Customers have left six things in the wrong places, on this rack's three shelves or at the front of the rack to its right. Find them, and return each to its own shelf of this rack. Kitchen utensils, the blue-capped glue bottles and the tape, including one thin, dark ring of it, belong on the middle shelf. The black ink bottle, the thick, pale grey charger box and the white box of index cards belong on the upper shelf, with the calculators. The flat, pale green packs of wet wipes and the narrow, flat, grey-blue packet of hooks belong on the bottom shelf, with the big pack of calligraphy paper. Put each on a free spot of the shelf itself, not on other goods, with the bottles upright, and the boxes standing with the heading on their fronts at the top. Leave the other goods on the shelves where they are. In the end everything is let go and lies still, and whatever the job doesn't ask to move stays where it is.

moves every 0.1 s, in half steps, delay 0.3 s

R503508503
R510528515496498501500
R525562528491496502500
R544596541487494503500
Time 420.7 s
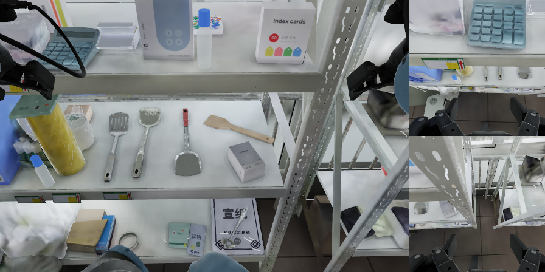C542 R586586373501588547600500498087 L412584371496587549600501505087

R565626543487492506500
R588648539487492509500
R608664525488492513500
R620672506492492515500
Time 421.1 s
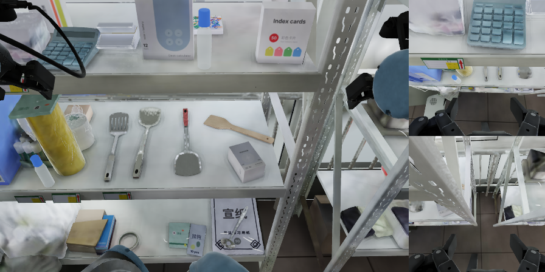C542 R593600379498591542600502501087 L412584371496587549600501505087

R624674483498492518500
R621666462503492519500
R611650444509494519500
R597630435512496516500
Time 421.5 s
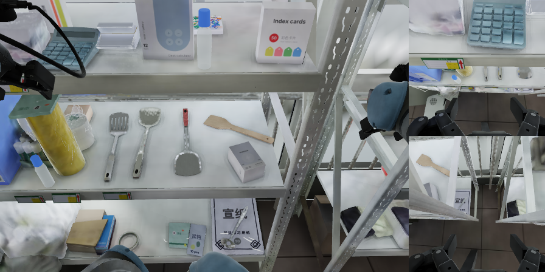C542 R613630381488592537599511506087 L412584371496587549600501505087

R576606435513498512500
R553580445511500509500
R529548463507500505500
R512522484
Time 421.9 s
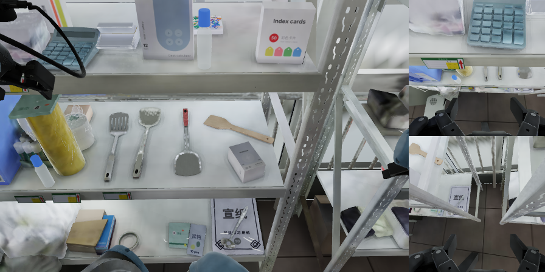C542 R632655371477588542597521510087 L412584371496587549600501505087

R504504496
hold
hold
hold
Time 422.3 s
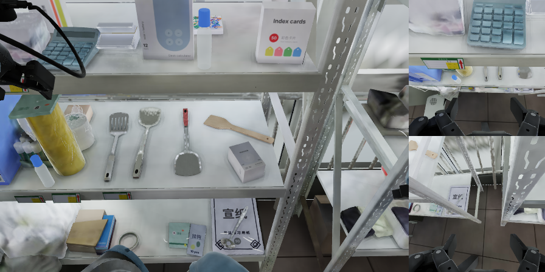C542 R635661366475586545597522511087 L412584371496587549600501505087

hold
R512498511503498500500
R545496538513494499500
R591498572524490497500
R637504597534486493500
R668518599542484490500
R683534586543482486500
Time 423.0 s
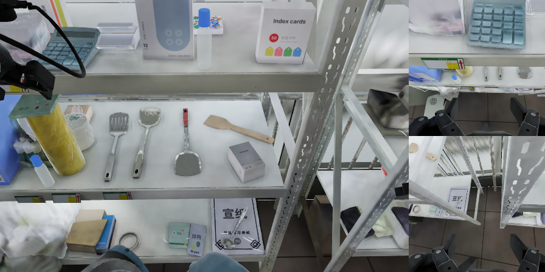C542 R642660372474583550597521515087 L412584371496587549600501505087

R675546561542484484500
R647548538532488485500
R597536516522494489500
R545520505509498495500
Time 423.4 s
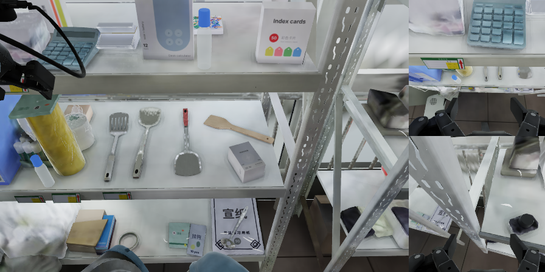C542 R673665388474570567595507529087 L412584371496587549600501505087

R511506501
hold
hold
hold
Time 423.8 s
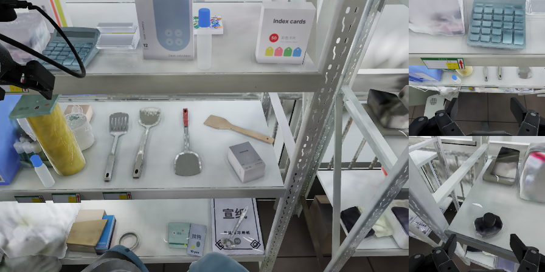C542 R685669390475564572595500532087 L412584371496587549600501505087

R501506504500496500500
R507514517500484500500
R514524531499472499500
R518528538500464500500
R513526536500466500500
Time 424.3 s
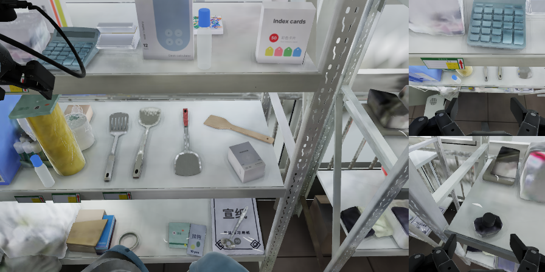C542 R686670391473565572594500535087 L412584371496587549600501505087

R508516525501474501500
R503508513500488500500
R500502503
hold
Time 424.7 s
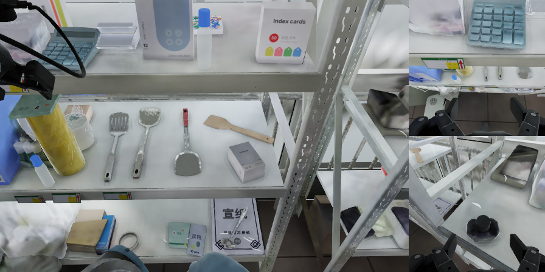C542 R689674397460565565585500553087 L412584371496587549600501505087

hold
hold
hold
R491522514
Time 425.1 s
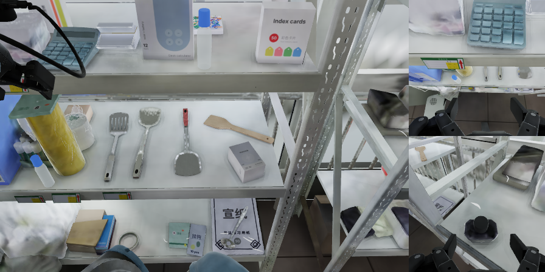C542 R689674397459565564584500554087 L412584371496587549600501505087

R475560538
R467578548
R477554531
R492518509
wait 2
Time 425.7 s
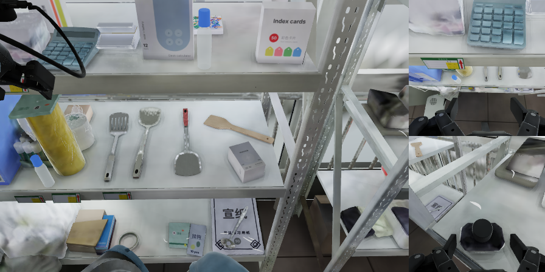C542 R685684404459565564584500554087 L412584371496587549600501505087

hold
R500502500500500500460
R500500500500500500460
R500500500500500500460
R500500500500500500460
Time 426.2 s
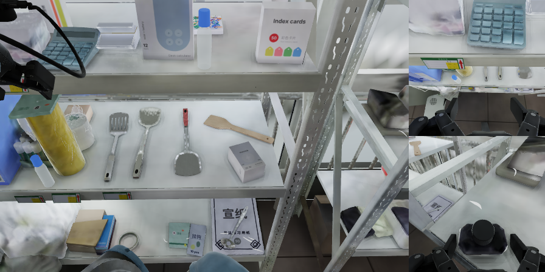C542 R685684404459565564584500554086 L412584371496587549600501505087

R500500500500500500460
R500500500500500500460
R500500500500500500460
hold
